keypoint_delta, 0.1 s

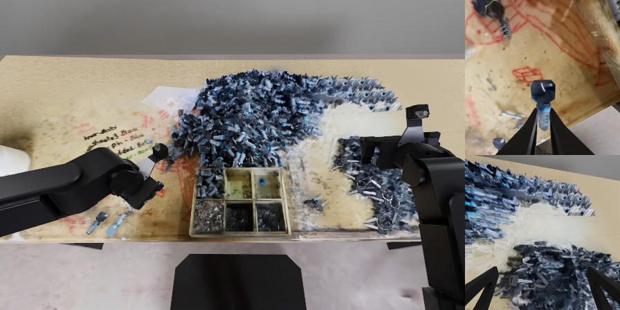R 377 427 291, 12 56 82, 98 -18 -2, 99. L -210 496 174, 6 99 8, 81 0 -59, 13. Base. Camera 567, 0 87 50, 100 0 0

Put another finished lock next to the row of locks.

R500500500500500500500500500 L480512464484501506504501488 B500500500
